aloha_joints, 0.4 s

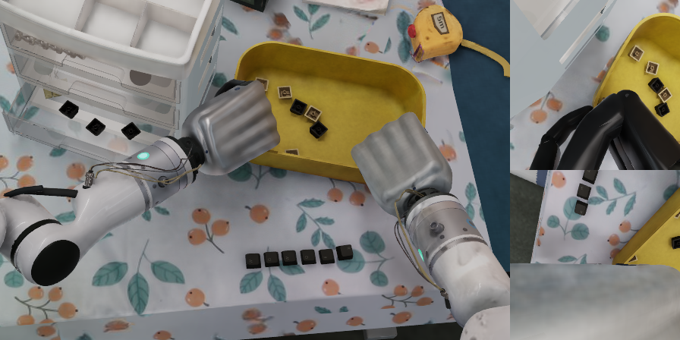R joints 40 -79 -6 -125 -41 87 -81, 322 -261 91, 2 -13 -99, 91 41 -3, 14, tips -9 99 109, -27 114 136, -27 80 81, -39 88 64, -56 85 55. L joints -70 -115 -8 -61 70 47 64, 426 -86 48, 38 -7 -92, 29 -94 19, 3, tips 1 100 105, 23 108 136, 24 80 83, 37 88 66, 53 88 56. Camera 2 9 866, 41 -13 -90, -7 -99 11
[-1.219, -2.010, -0.146, -1.063, 1.219, 0.828, 1.119, 0.03, 0.001, 0.100, 0.105, 0.023, 0.108, 0.136, 0.024, 0.080, 0.083, 0.037, 0.088, 0.066, 0.053, 0.088, 0.056, 0.693, -1.384, -0.108, -2.188, -0.713, 1.513, -1.411, 0.13, -0.009, 0.099, 0.109, -0.027, 0.114, 0.136, -0.027, 0.080, 0.081, -0.039, 0.088, 0.064, -0.056, 0.085, 0.055]

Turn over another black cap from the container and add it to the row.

[-1.219, -2.010, -0.146, -1.063, 1.219, 0.828, 1.119, 0.00, 0.001, 0.100, 0.106, 0.023, 0.108, 0.136, 0.024, 0.080, 0.083, 0.037, 0.088, 0.066, 0.053, 0.088, 0.056, 0.543, -1.682, -0.230, -2.054, -0.850, 1.802, -1.637, 0.05, -0.010, 0.099, 0.110, -0.027, 0.115, 0.136, -0.027, 0.080, 0.081, -0.039, 0.088, 0.064, -0.056, 0.085, 0.055]
